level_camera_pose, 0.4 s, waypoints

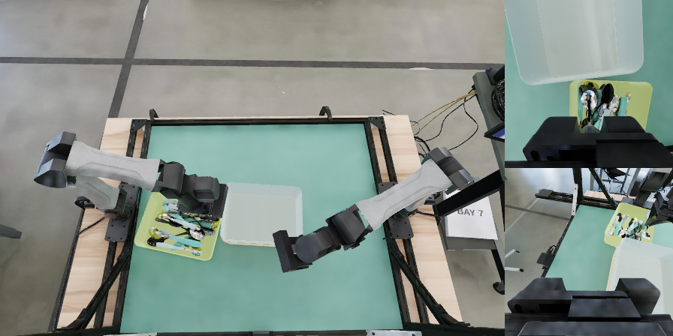R 84 871 120, -68 71 -17, -25 0 97, 31. L -200 911 281, 18 98 -3, -16 0 -99, 7. Camera 1019, -1 91 42, 100 1 0
R521718280432571483475500597031 L450728320518598497484500401007

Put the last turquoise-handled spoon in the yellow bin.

R521718280432571483475499597030 L447733319519598497480500402000
